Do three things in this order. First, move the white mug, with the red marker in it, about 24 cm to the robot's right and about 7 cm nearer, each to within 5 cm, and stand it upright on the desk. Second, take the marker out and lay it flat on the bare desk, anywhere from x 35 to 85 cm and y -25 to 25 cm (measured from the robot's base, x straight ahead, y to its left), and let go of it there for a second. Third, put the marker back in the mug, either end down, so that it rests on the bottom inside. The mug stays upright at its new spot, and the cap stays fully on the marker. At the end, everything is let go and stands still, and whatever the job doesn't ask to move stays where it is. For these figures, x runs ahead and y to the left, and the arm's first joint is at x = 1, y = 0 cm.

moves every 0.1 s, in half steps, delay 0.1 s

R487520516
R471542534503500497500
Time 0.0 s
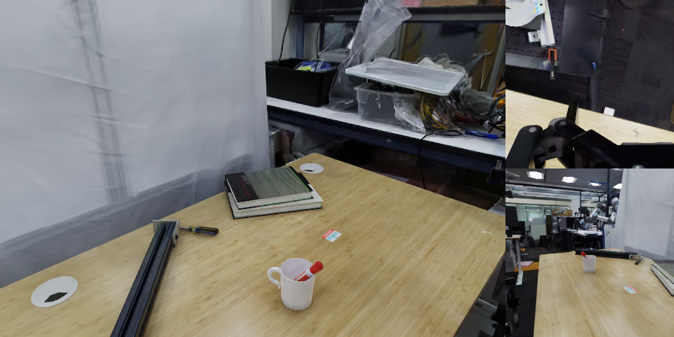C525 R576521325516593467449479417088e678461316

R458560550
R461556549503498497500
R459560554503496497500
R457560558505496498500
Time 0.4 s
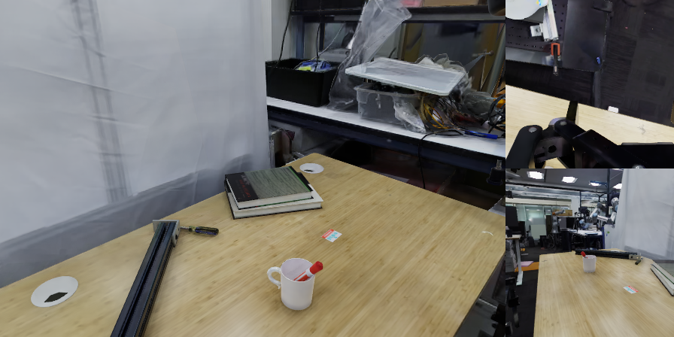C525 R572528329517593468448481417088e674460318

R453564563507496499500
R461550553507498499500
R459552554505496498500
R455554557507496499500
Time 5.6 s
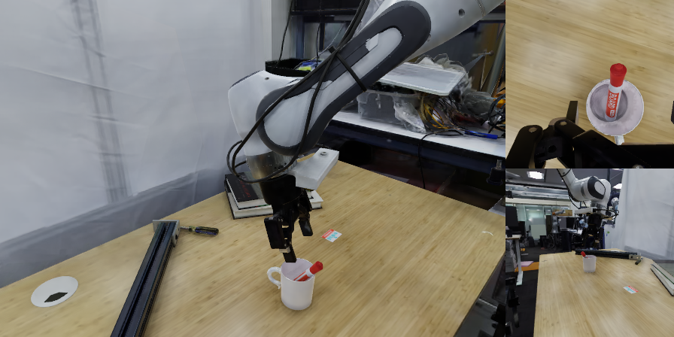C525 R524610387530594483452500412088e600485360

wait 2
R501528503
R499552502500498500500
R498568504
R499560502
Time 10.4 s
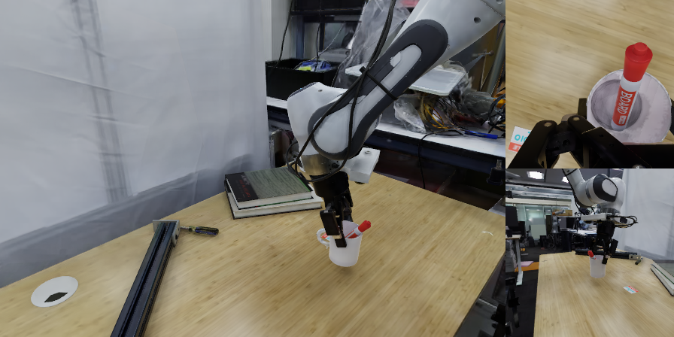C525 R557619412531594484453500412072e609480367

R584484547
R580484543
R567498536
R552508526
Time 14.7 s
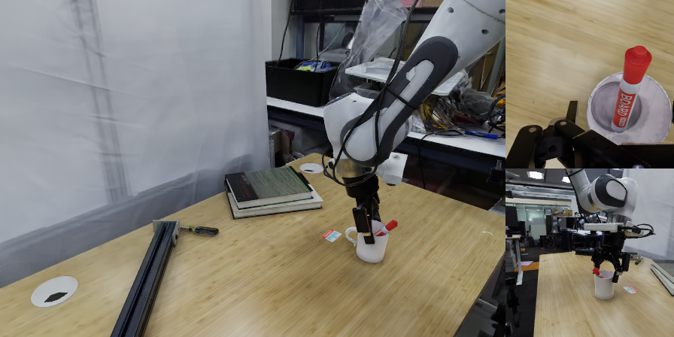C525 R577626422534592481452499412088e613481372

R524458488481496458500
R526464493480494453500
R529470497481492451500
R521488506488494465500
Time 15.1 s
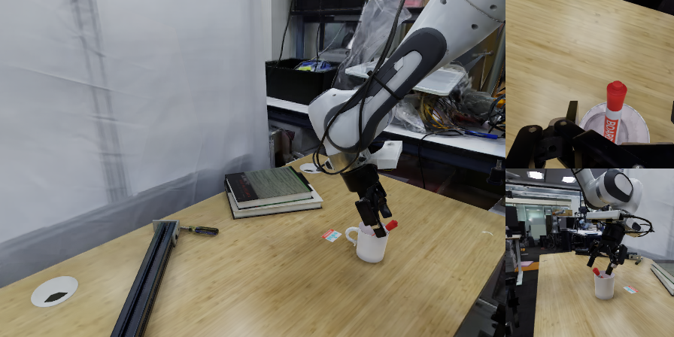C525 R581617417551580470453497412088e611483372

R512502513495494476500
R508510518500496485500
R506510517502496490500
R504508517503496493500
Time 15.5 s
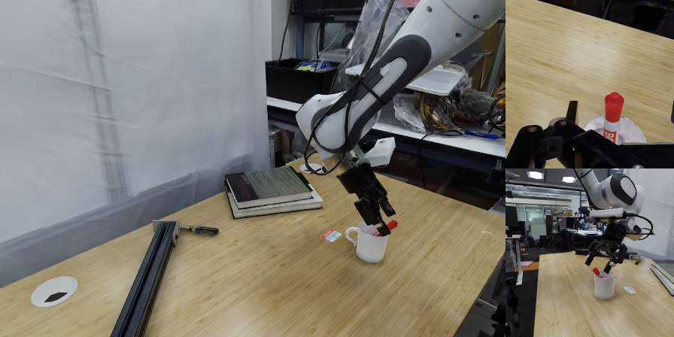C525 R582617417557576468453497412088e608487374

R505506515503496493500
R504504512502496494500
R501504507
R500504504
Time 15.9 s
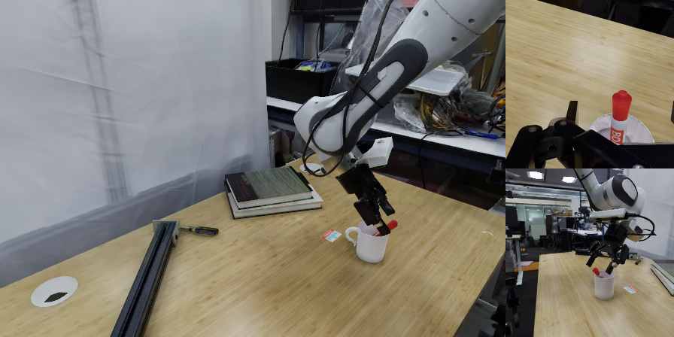C525 R583617418559575470455500411088e607488374

hold
hold
hold
hold
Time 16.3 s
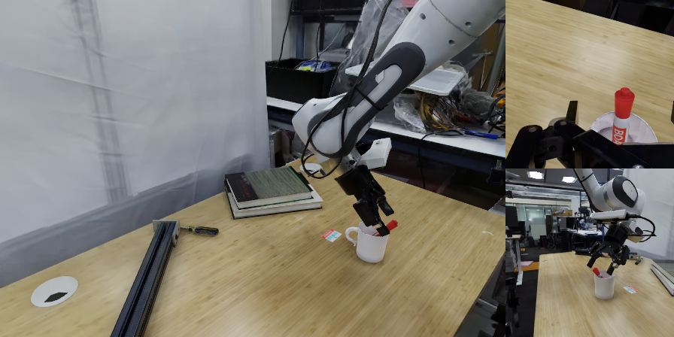C525 R583618419560574470455500411088e606489374

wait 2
R501498498500500500460
R501498498500500500460
R501498498500500500460
R501498498500500500460
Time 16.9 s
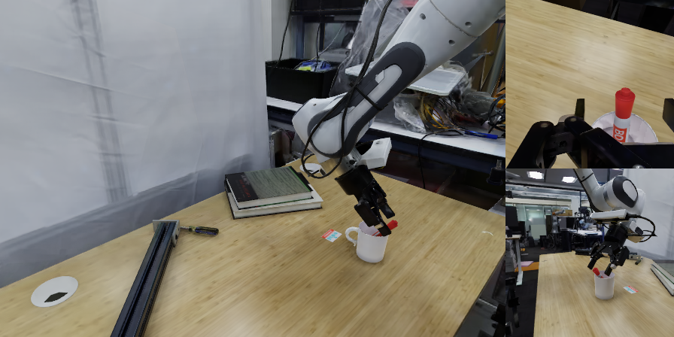C525 R583618419560574470455500411066e606489374

R501498498500500500460
R501498498500500500460
R501498498500500500460
R501498498500500500462
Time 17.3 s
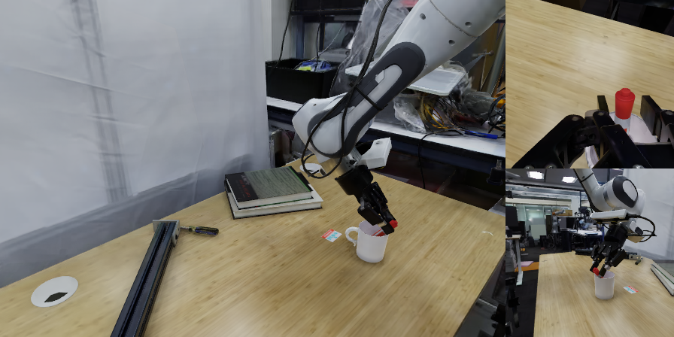C525 R583618419560574470455500411033e606489374

R499498497500500500472
R499498497500500500481
R499498497500500500484
R499498497500500500484
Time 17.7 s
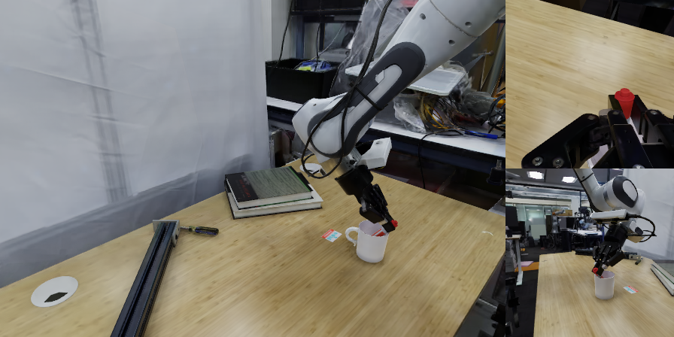C525 R583617419560574470455500411016e606488374

R501498498500500500484
R501498498
R500500500
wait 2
R511468494
R522434489
R532406485
R539388483
R534398464505500515490
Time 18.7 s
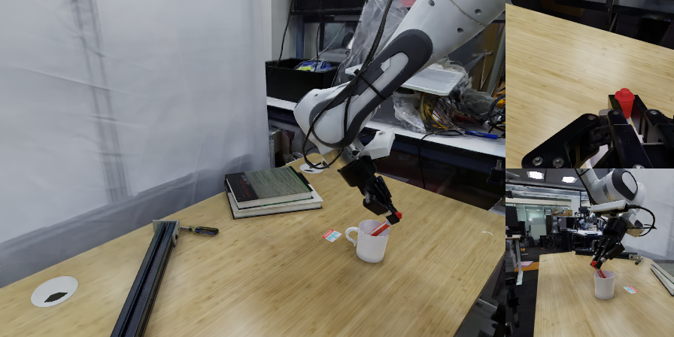C525 R584609418561573470455501411016e609484371

R526416448511500526490
R513452430517500539490
R499486418521500549490
R492526413523500555490
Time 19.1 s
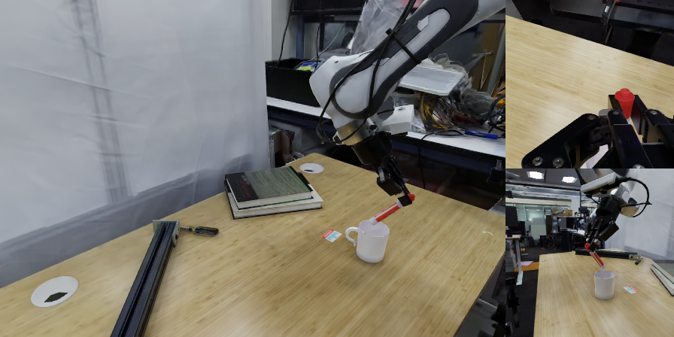C525 R586597413553581474455501411016e619472362

R490554412525502555490
R497548434518502540490
R497556443517504539490
R487564452518504542490
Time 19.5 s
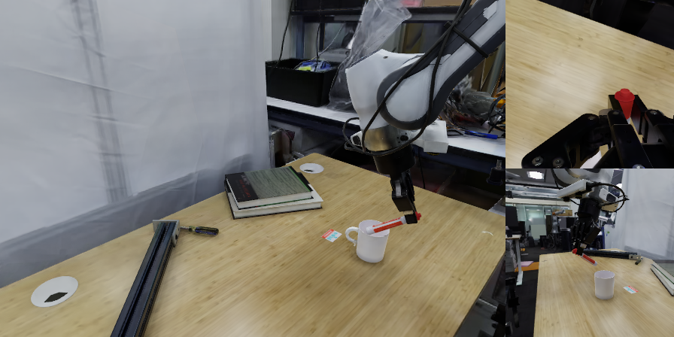C525 R585603401533593485456501410016e630463352

R487556462515504536490
R488564465517502539490
R486570471519502542490
R487556478517502537490
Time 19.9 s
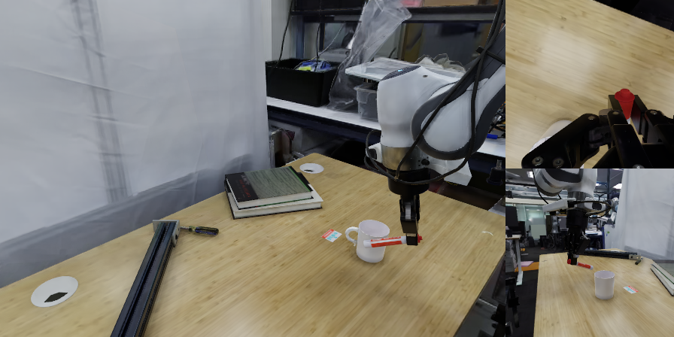C525 R583614396515599493455501411016e632462350

R493564484517502537490
R491574494518500540490
R492568503516500535490
R501574509514498529490
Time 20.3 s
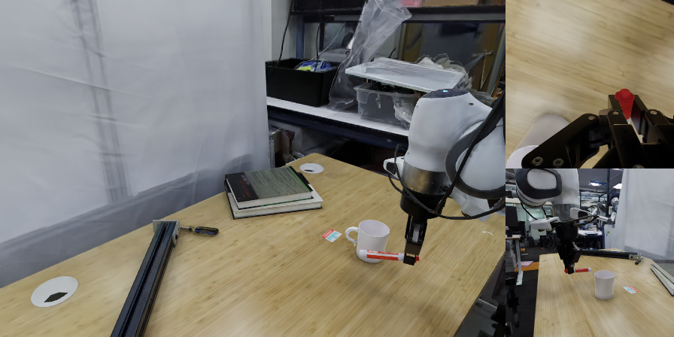C525 R582623392497600501454500411016e630463352

R501570518514498525490
R500564522513498522490
R500558522511498520490
R499546519509498515490
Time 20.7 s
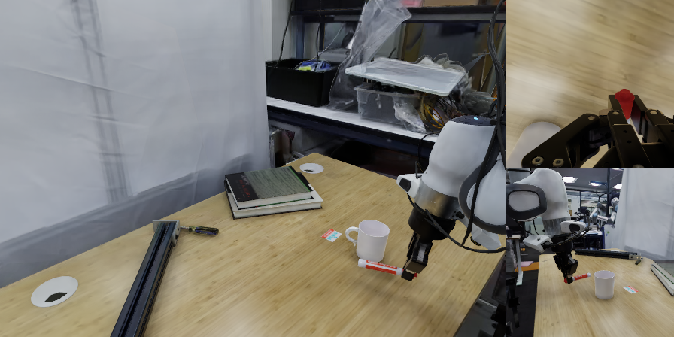C525 R582631392486599506454499411016e625469362

R498540516507498509490
R496532516506498507490
R495528517507496505490
R494526521507496505490
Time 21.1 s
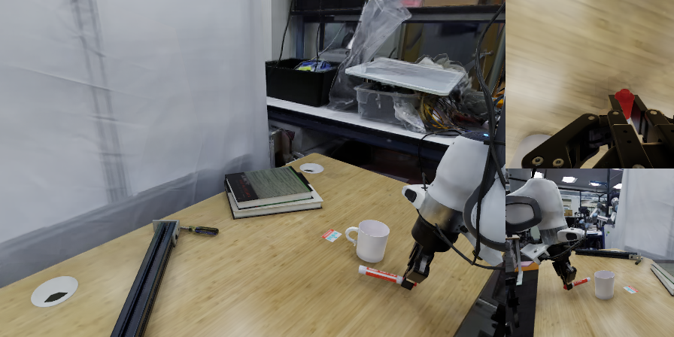C525 R583636391483598507453499412016e622473368

R493526523505496504490
R495528524505498504490
R495524524506498502490
R497518524506496502490
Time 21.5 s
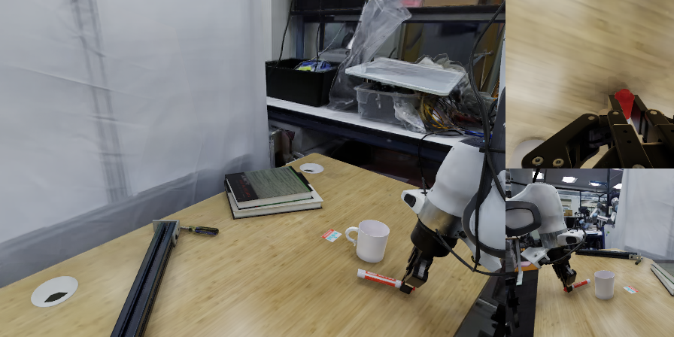C525 R582639391483598507453498412016e621476371

R498514525506496502490
R500510526506496502490
R500508526506498502490
R501506524506498502490
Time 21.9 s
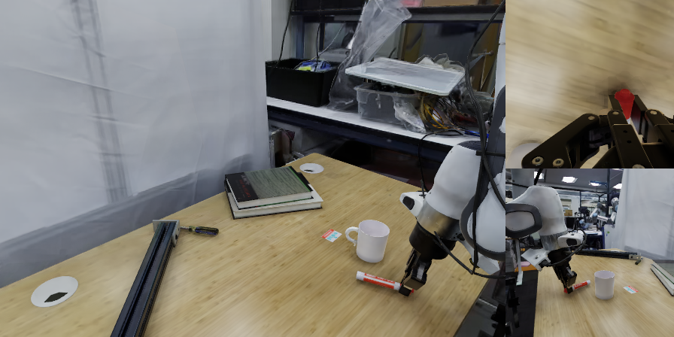C525 R582639391482598507454498411016e620477372

R502508522
R503506514
R501504507
hold
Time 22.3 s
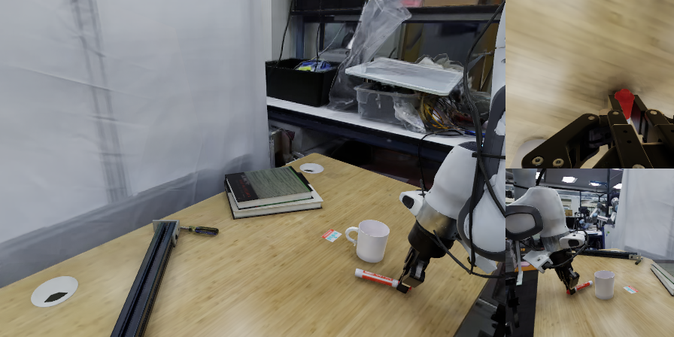C525 R582640394481598509454499411016e620478374

hold
hold
hold
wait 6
R499496497502498501532
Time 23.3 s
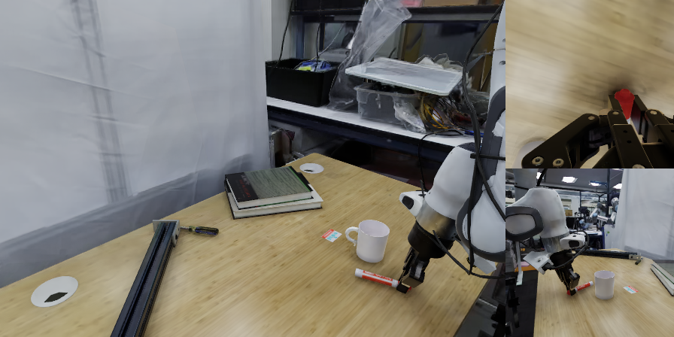C525 R582641394481598509454499411016e620478374

R500498500502498501532
R501498498500500500532
R503498499500500500523
R503498499500500500514
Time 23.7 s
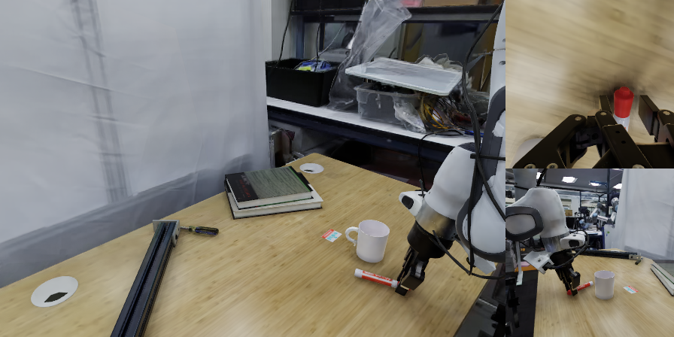C525 R582640394481598509455500411043e620478374

R503498499500500500505
hold
hold
hold
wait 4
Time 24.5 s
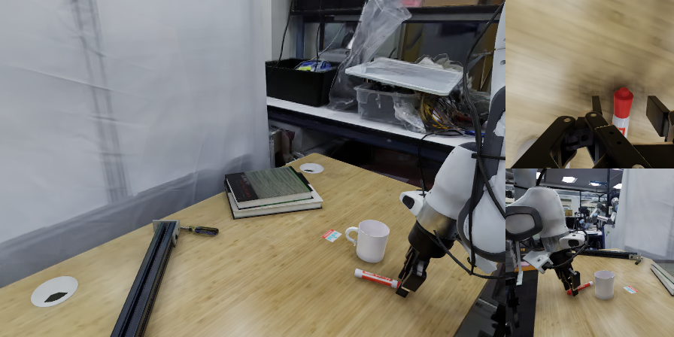C525 R582640394481598509455500411049e620478374

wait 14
R500502500500500500460
R500502500500500500460
R500502500500500500460
R500502500500500500464
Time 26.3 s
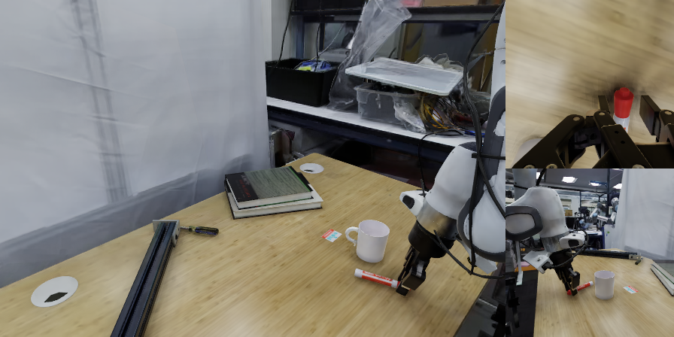C525 R582640394481598509455500411027e620478374

R500502500500500500474
R500502500500500500483
R500502500500500500484
R500502500500500500484
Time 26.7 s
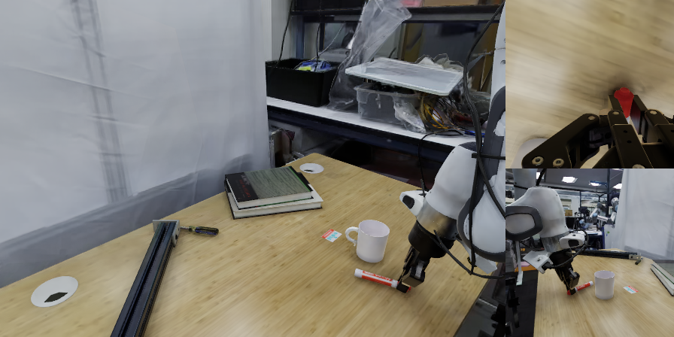C525 R582640394481598510455500411016e620477372

R500502500500500500484
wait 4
R500462500497500492490
R502422501492500484490
R504386502486500471490
R498354506481500462490
R490336498479502457490
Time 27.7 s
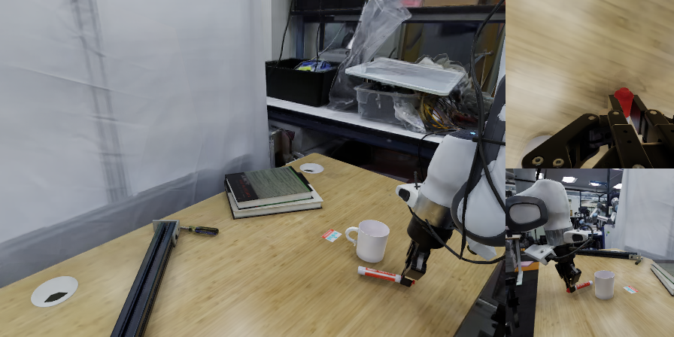C525 R585633396493600504456501410016e624470363

R485332490477504456490
R494342493476504453490
R504356502476506452490
R507376514476504452490
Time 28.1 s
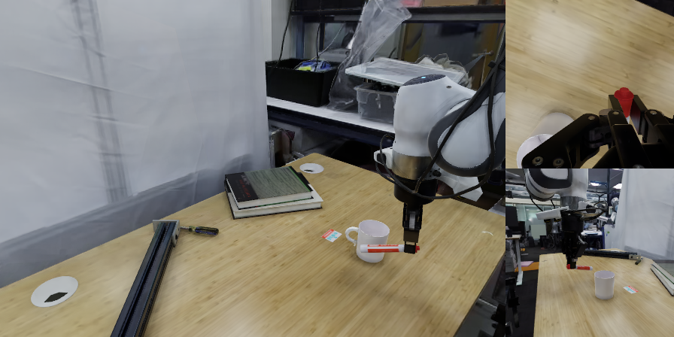C525 R583612396513599494457500410016e633461348

R506394522477504450490
R503418536475502449490
R501436546476502447490
R499460560474502446490
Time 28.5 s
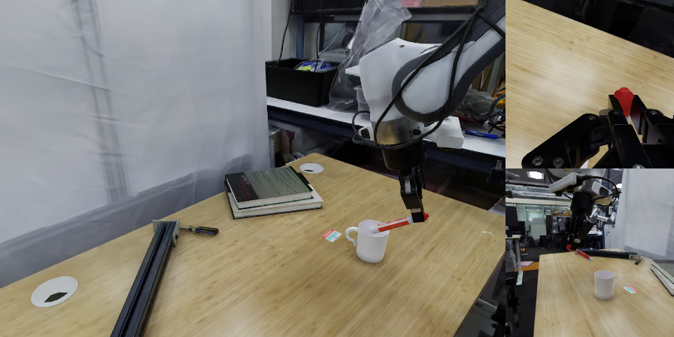C525 R586595400537591481456500410016e632462349

R496478563475502449490
R493490555480500459490
R490498550480498468490
R491498539483498474490
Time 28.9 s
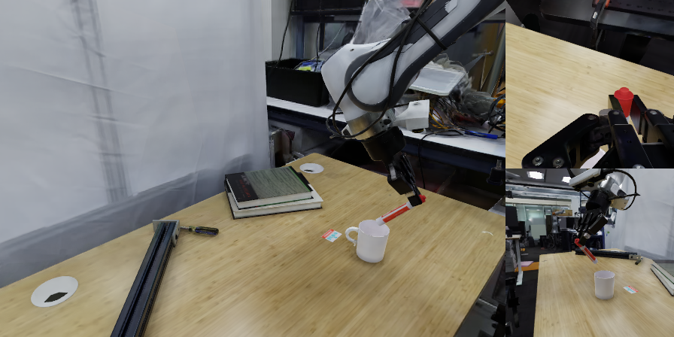C525 R588593408555579474455502411016e621469357

R491494533485498479490
R491490529485498483490
R491488522488498487490
R491488518488498487490
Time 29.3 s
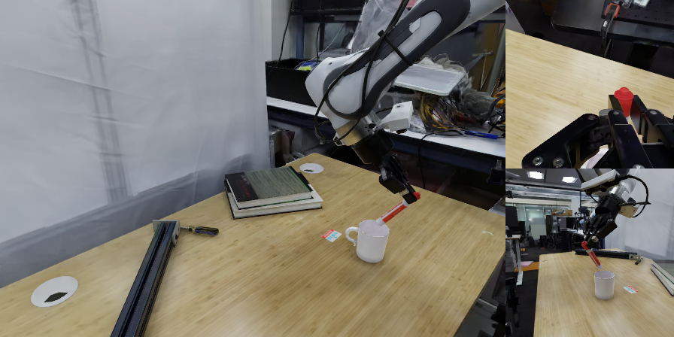C525 R588595414561573470455502411016e614475363

R491486516488498487490
R492488514487498488490
R491488511489498489490
R491488505490498492490
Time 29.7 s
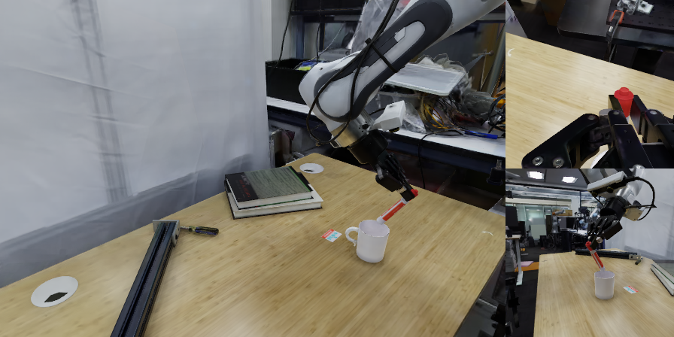C525 R589595417565570469455502411016e611479365

R489486500491498494490
R489484495493498497490
R490482494493498497490
R490482492493500497490
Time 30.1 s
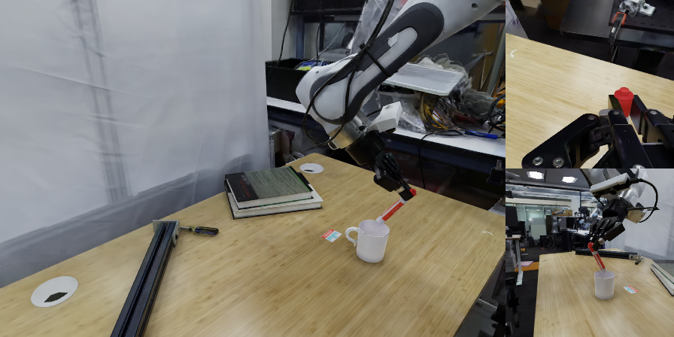C525 R589595418566568468455502411016e609480366

R490486494
R490494494
R492500493
R495504491
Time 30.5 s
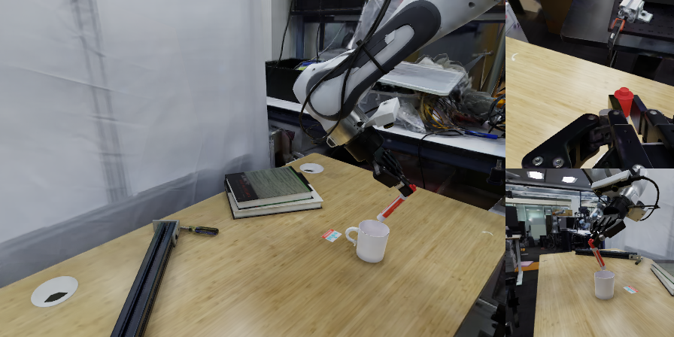C525 R588593418567567467456501410016e609481367

R497504492
R498502495
R497500497
hold
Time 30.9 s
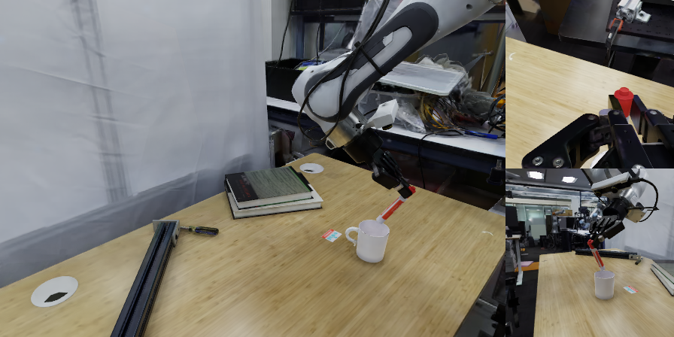C525 R588593417567566467456500410016e608481367

hold
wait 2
R495528502
R489556506
R488556508
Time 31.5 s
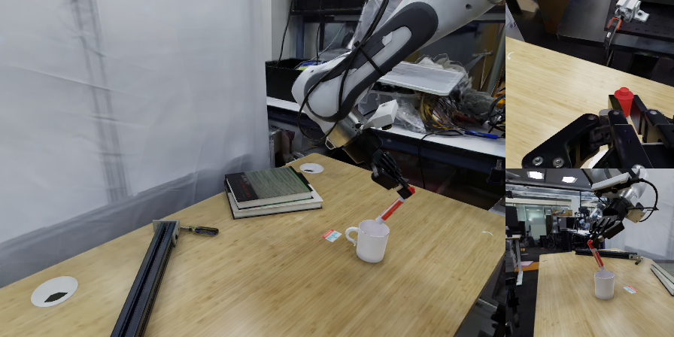C525 R587594416567566466455499411016e607482367

R484570513
R479574515
R478572517
R481556514505500504490
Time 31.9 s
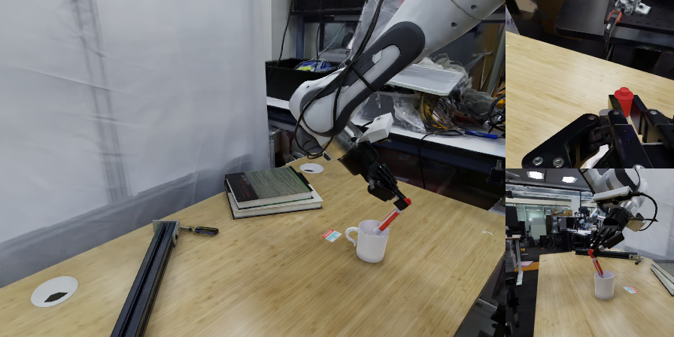C525 R586603417568565465455499411016e604487370

R481548514505500504490
R484542513505500504490
R484540513505500504490
R485538511505500504490
